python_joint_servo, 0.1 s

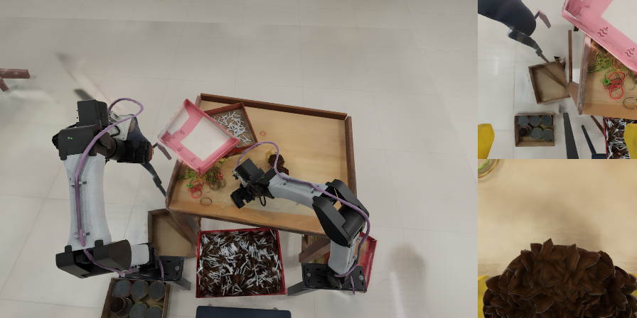R joints 48 110 69 -29 3 8, 286 -7 22, 27 22 -94, 64 -77 0, 94. L joints 13 78 98 -84 6 12, 276 358 296, 45 -1 -89, -1 -100 1, 94. Camera -121 27 957, 51 1 -86, 5 -100 2
right.servo_j([0.836, 1.915, 1.199, -0.499, 0.050, 0.133])
right.gripper.move(0.094)
left.servo_j([0.235, 1.364, 1.705, -1.461, 0.110, 0.213])
left.gripper.move(0.094)

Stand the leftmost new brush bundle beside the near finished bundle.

right.servo_j([0.827, 1.915, 1.197, -0.491, 0.042, 0.121])
